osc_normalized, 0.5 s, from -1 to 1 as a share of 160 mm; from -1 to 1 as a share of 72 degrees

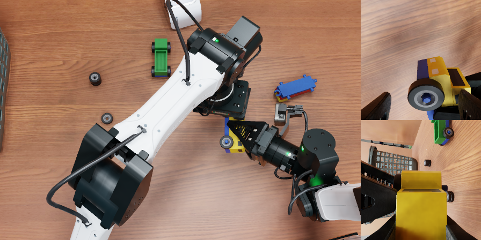R 280 -76 119, 57 80 -20, -1 -24 -97, 31. L 310 -56 145, -6 -21 -98, -28 -94 22, 55. Camera 24 60 916, 33 -3 -94, -4 -100 2

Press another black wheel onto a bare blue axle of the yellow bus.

[0.003, 0.005, 0.009, 0.006, 0.000, -0.002, 1.00, -0.002, 0.272, 0.089, 0.038, -0.025, -0.052, -0.15]
